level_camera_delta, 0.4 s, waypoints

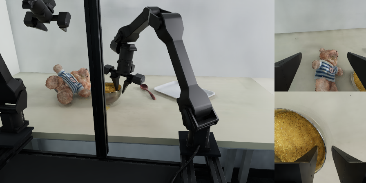R -75 351 909, -19 98 4, 93 19 -32, 25. L -357 103 999, 11 64 76, 99 1 -16, 86. Camera 418, 0 37 93, 100 0 0

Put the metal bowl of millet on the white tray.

R501503500500500499475 L500500500500500500500
